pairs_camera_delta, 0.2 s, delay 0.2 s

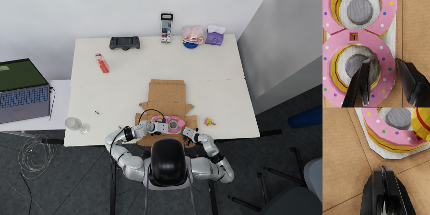R 135 163 1001, -63 -5 78, 42 -86 29, 0. L -5 137 994, 47 27 84, -5 96 -28, 32. Camera 1016, 0 -31 -95

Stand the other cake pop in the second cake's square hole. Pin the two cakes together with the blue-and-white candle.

R: position x=+11 y=-4 z=-16 rotation rx=-0.4 ry=+1.2 rz=+0.7 | L: position x=+0 y=-3 z=-8 rotation rx=-0.4 ry=+0.0 rz=+0.0 grip=+1
